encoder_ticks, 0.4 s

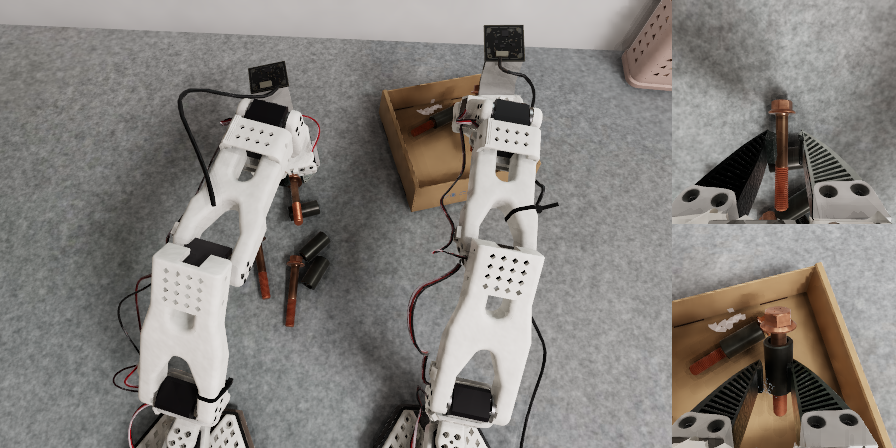R joints 7 57 -58 57 -79, 355 -191 56, 57 -10 -82, -6 -100 7, 17. L joints 10 40 -38 76 -59, 281 28 48, 19 -6 -98, 20 -97 10, 16. Camera -2 -6 557, 40 -2 -92, 1 -100 2
2132,2694,1390,2698,1151,17,2157,2508,1619,2908,1375,16

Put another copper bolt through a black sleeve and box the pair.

2129,2703,1431,2642,1157,0,2157,2536,1656,2857,1370,15
